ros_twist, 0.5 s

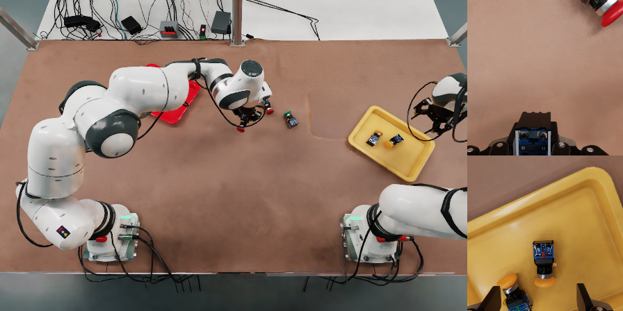R 371 -741 170, 0 0 -100, -88 -48 1, 72. L 441 -27 89, 3 0 -100, -37 -93 -1, 30. Camera -76 14 1034, 34 1 -94, 1 -100 -1

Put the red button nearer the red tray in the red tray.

right_twist: {linear: {x: 0.000, y: 0.000, z: 0.000}, angular: {x: 0.00, y: 0.00, z: 0.00}}
right_gripper: {position: 0.073}
left_twist: {linear: {x: -0.001, y: 0.000, z: 0.000}, angular: {x: 0.00, y: 0.01, z: -0.01}}
left_gripper: {position: 0.000}
